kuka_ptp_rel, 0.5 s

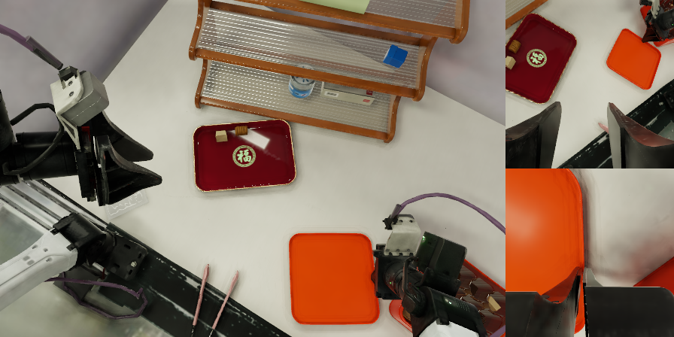R joints 10 87 44 -31 -8 -20, 257 -249 25, 26 19 -95, 51 -86 -4, 2. L joints -10 44 67 -55 32 -5, 186 191 321, 66 -61 -43, -50 -79 35, 46. Camera 150 -2 761, 23 14 -96, 51 -86 0

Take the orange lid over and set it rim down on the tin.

R: PTP_REL {A1 -1.10, A2 -2.04, A3 11.18, A4 -12.98, A5 -0.15, A6 -0.96}
R: GRIP(0.0)
L: PTP_REL {A1 -4.03, A2 10.14, A3 -1.76, A4 15.46, A5 -0.44, A6 -10.19}
L: GRIP(45.1)
